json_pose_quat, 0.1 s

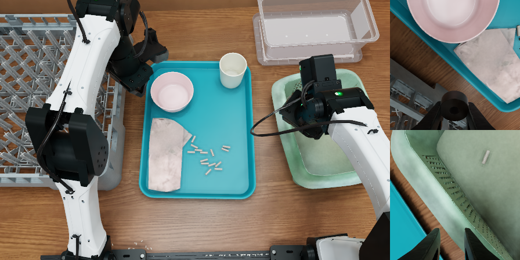R 322 -220 126, 32 -1 -95, -58 -79 -19, 20. L 393 157 158, -12 -10 -99, -70 -70 16, 21. Camera 9 19 868, 36 1 -93, -2 -100 -1
{"right": {"position": [0.322, -0.220, 0.126], "rotation": [0.050, -0.933, 0.322, -0.155], "gripper": 0.020}, "left": {"position": [0.393, 0.157, 0.158], "rotation": [0.071, 0.921, -0.382, -0.034], "gripper": 0.021}}

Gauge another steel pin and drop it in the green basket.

{"right": {"position": [0.289, -0.149, 0.124], "rotation": [0.041, -0.927, 0.353, -0.117], "gripper": 0.021}, "left": {"rotation": [0.071, 0.921, -0.382, -0.033], "gripper": 0.000}}
